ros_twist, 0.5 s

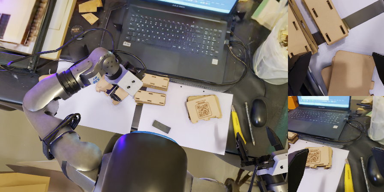R 165 -272 149, 88 39 -26, 39 -92 -6, 82. L 227 98 55, -22 -40 -89, -89 46 2, 81. Camera 103 27 761, 16 3 -99, 21 -98 1

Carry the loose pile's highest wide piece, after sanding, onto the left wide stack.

right_twist: {linear: {x: 0.000, y: 0.000, z: 0.000}, angular: {x: 0.00, y: 0.00, z: 0.00}}
right_gripper: {position: 0.082}
left_twist: {linear: {x: 0.003, y: 0.036, z: -0.006}, angular: {x: 0.02, y: -0.02, z: -0.19}}
left_gripper: {position: 0.081}
